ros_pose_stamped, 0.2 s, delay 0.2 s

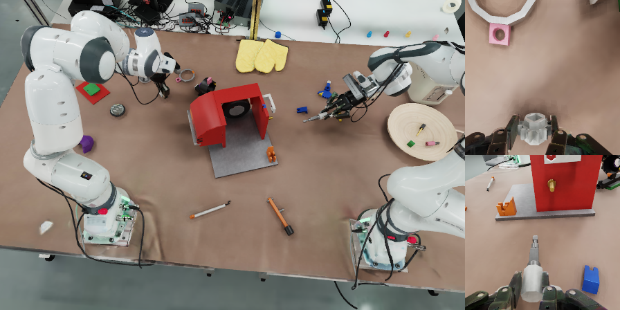R 456 -326 86, -32 75 -58, 93 37 -5, 24. L 554 423 20, -2 2 -100, -74 -67 1, 39. Camera -283 28 1110, 44 3 -90, 9 -100 1
right_pose: {position: {x: 0.4563, y: -0.3258, z: 0.0860}, orientation: {x: -0.508, y: -0.730, z: -0.240, w: 0.390}}
right_gripper: {position: 0.0244}
left_pose: {position: {x: 0.5537, y: 0.4230, z: 0.0203}, orientation: {x: -0.913, y: 0.407, z: 0.013, w: 0.002}}
left_gripper: {position: 0.0387}

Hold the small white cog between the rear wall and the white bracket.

right_pose: {position: {x: 0.4563, y: -0.3258, z: 0.0860}, orientation: {x: -0.508, y: -0.730, z: -0.240, w: 0.389}}
right_gripper: {position: 0.0003}
left_pose: {position: {x: 0.5522, y: 0.4232, z: 0.0731}, orientation: {x: -0.913, y: 0.407, z: 0.013, w: 0.002}}
left_gripper: {position: 0.0001}
